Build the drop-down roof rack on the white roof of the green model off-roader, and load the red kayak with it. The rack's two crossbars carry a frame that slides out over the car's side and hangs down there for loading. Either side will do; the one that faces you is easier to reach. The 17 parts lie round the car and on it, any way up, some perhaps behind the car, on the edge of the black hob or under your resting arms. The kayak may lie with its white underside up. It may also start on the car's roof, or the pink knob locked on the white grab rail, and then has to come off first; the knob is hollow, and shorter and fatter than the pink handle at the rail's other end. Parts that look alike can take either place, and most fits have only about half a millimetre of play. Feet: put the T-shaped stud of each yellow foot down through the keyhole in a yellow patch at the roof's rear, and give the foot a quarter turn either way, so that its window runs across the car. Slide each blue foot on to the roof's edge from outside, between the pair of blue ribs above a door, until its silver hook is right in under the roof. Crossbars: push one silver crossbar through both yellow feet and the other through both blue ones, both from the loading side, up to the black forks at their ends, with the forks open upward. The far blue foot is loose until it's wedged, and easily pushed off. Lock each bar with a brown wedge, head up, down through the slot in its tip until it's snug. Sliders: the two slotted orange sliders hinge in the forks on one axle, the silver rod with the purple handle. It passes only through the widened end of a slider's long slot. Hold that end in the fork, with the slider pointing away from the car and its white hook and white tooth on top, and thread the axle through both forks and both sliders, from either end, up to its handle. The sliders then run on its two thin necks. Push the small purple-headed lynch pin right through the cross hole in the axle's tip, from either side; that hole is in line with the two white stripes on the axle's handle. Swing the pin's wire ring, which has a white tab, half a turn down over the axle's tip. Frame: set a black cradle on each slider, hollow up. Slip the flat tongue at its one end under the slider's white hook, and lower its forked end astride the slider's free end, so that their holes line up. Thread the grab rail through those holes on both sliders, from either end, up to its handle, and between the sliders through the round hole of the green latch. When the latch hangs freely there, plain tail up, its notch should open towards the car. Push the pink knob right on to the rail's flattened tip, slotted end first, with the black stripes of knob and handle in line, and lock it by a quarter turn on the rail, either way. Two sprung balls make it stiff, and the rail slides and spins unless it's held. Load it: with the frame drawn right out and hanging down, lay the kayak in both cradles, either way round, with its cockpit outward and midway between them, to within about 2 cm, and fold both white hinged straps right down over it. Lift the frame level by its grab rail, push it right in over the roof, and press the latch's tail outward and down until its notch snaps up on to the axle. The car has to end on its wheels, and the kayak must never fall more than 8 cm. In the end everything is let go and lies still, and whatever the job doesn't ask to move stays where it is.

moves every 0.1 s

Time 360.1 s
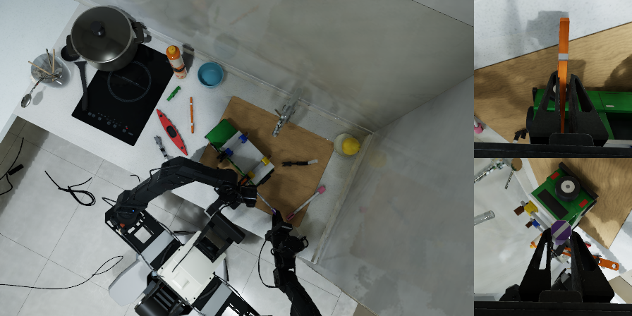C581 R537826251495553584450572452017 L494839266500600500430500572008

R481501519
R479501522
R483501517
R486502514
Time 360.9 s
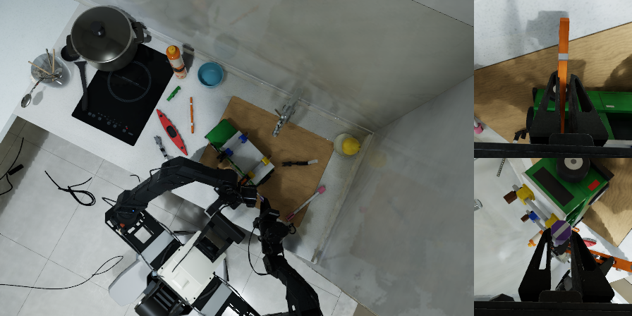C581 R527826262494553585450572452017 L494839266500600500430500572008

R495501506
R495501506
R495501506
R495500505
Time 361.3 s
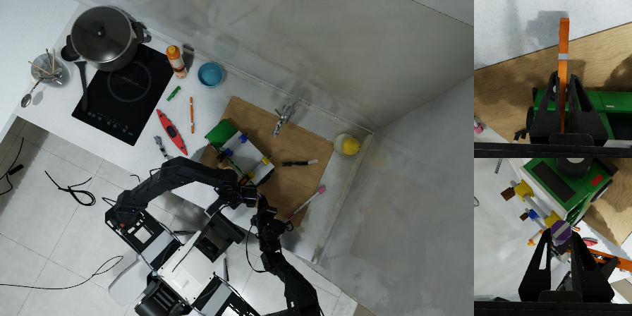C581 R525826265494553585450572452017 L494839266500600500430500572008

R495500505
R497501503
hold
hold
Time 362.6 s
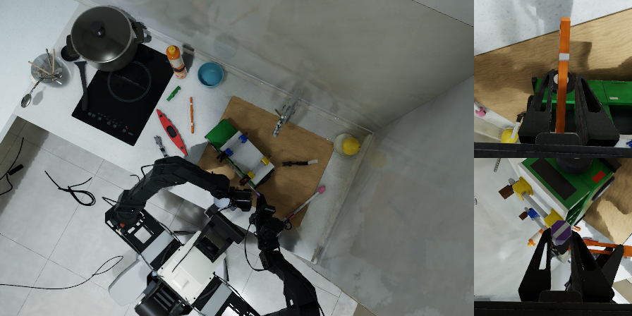C581 R523826266494553585450572452017 L496843268514598513431500572019

hold
hold
L496490499500499500540
L492480498499498500540
L480482499497492500540
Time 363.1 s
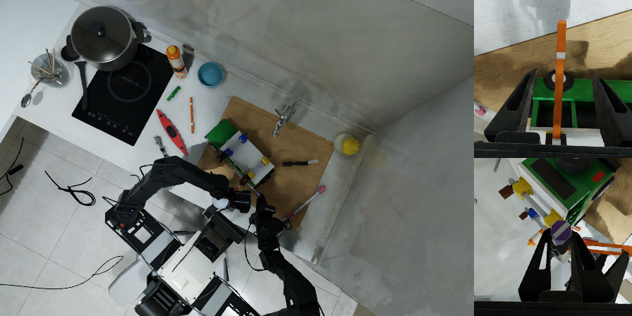C581 R523826266494553585450572452017 L494839267513598513428500569060

L469488502496486501539
L474494503497491502526
L479495505497490501510
L479496507495483501500
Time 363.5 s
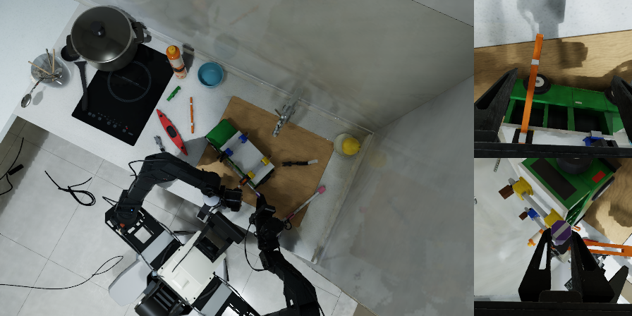C581 R523826266494553585450572452017 L485837268509599509417502555092

L478496508495482502500
L479496510495482502500
L481497509495482503500
L483496510495481503500
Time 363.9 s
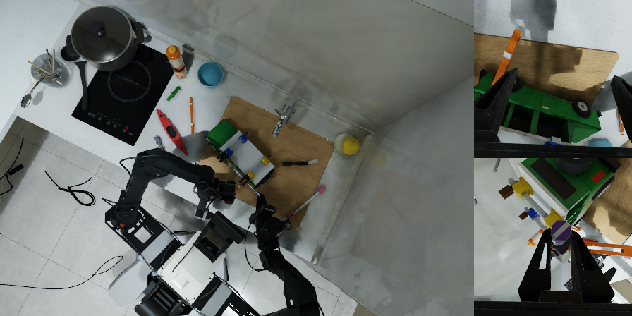C581 R523826266494553585450572452017 L477837270503600503405502531092

L486496509495482502500
L486497509495482502500
L486497509495481502500
L487497510495482503500
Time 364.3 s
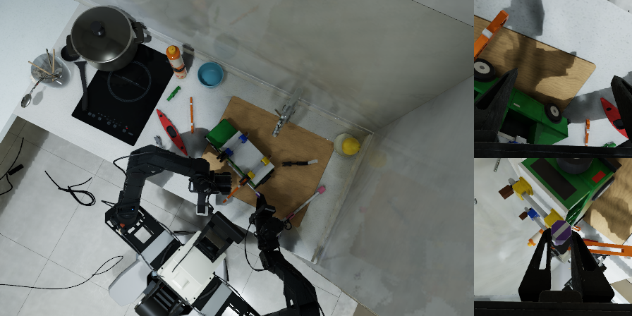C581 R523826266494553585450572452017 L472836273500600496400501506092

L489496510495482503500
L491496510496481502500
L493496510496481501500
L492496510495481502500
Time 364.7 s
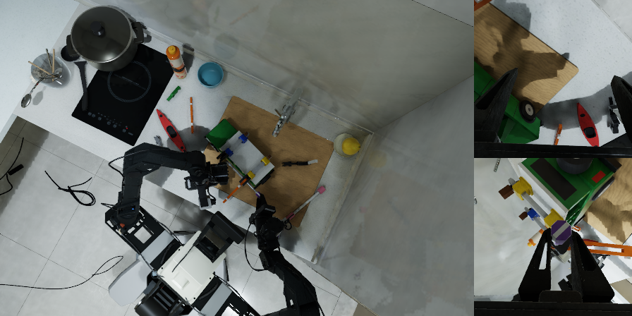C581 R523826266494553585450572452017 L469835276499599488402497480092

L492497510495481503500
L494497510495481502500
L495497510495482502500
L495496511496482502500
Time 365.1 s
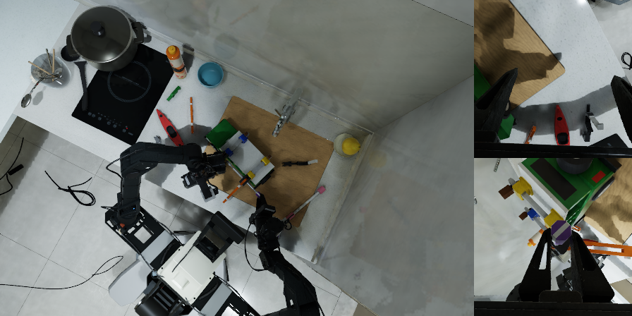C581 R523826266494553585450572452017 L467834280499598480411490456092

L496496511496481503500
L496497510495481503500
L497497510495481502500
L497497510495481502500
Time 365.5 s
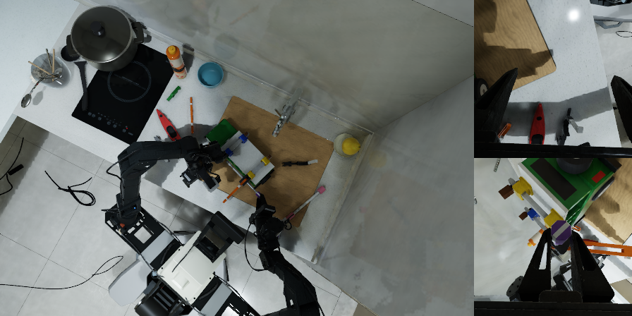C581 R523826266494553585450572452017 L466833283502596473426483435092

L498497511495481502500
L499498511496481503500
L500498511496482503500
L501498510495482503500
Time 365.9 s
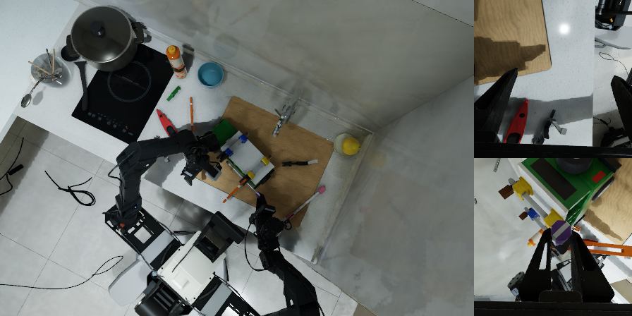C581 R523826266494553585450572452017 L466832287507594467446476419092

L501498510495481503500
L502499510495482503500
L503499510495482503500
L504499511495481503500
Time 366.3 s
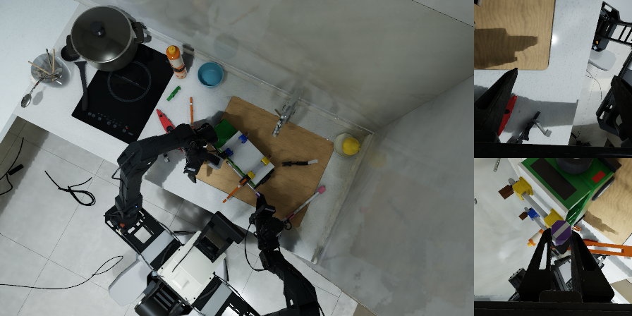C581 R523826266494553585450572452017 L467831290513592463467469411092

L505499511495482503500
L505499511495482503500
L507500511494482503500
L508500511494482503500
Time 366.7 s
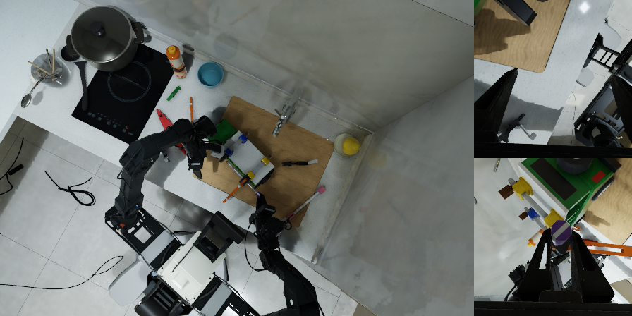C581 R523826266494553585450572452017 L470830294521589460495460408092

L510500511495482503500
L512500511495482503500
L516499512495482503500
L517500512496484502500
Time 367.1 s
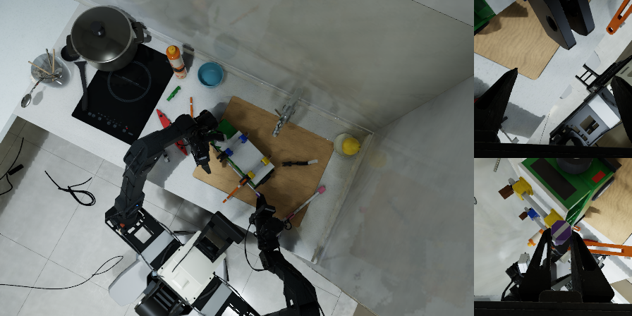C581 R523826266494553585450572452017 L475829299528587460520454414092

L512501508497490501500
L510502505498493501500
L511501504498494501500
L511501504498496501500
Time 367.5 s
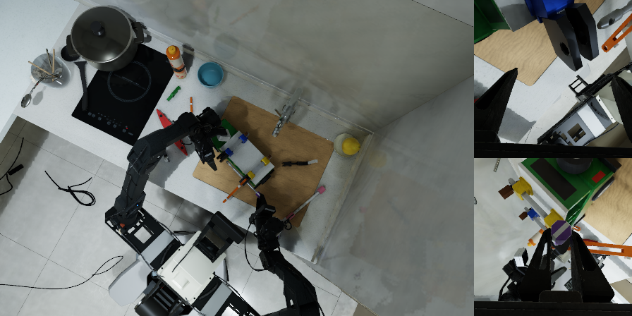C581 R523826266494553585450572452017 L479829301531586461530452418092

L510501502498497501500
L509501501498497501500
L508501501499497501500
L508501501499497501500
